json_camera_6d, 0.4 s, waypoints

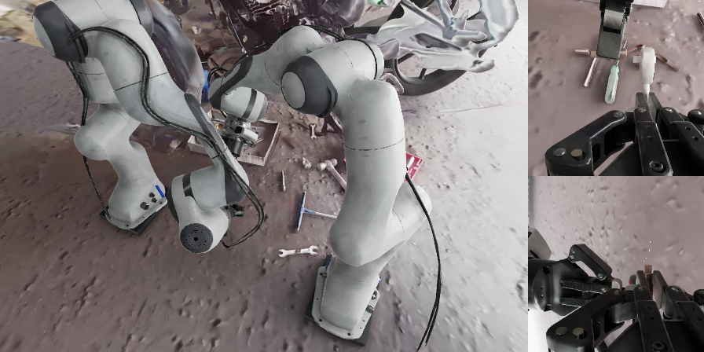R -146 37 980, -26 96 -13, 2 14 99, 12. L -116 94 959, 7 -11 99, 99 8 -6, 7. Camera 898, 1 -67 -74
{"right": {"position": [-0.146, 0.037, 0.980], "rotation": [-0.966, -0.251, 0.057, 0.023, 0.137, 0.990], "gripper": 0.012}, "left": {"position": [-0.116, 0.094, 0.959], "rotation": [0.076, -0.991, -0.111, 0.994, 0.084, -0.064], "gripper": 0.007}}

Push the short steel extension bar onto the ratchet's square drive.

{"right": {"position": [-0.145, 0.041, 0.974], "rotation": [-0.962, -0.261, 0.076, 0.045, 0.123, 0.991], "gripper": 0.000}, "left": {"position": [-0.116, 0.094, 0.959], "rotation": [0.073, -0.991, -0.108, 0.994, 0.081, -0.068], "gripper": 0.000}}
